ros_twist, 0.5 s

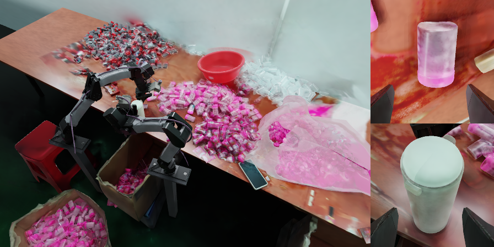R 171 -43 212, 96 22 -17, 23 -97 1, 49. L 389 16 71, 6 -21 -98, -93 -37 2, 55. Camera -550 -580 1155, 60 19 -78, 31 -95 0

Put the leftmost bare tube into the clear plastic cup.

right_twist: {linear: {x: 0.000, y: 0.000, z: 0.000}, angular: {x: 0.00, y: 0.00, z: 0.00}}
right_gripper: {position: 0.050}
left_twist: {linear: {x: 0.002, y: -0.001, z: -0.001}, angular: {x: 0.04, y: 0.03, z: -0.01}}
left_gripper: {position: 0.056}
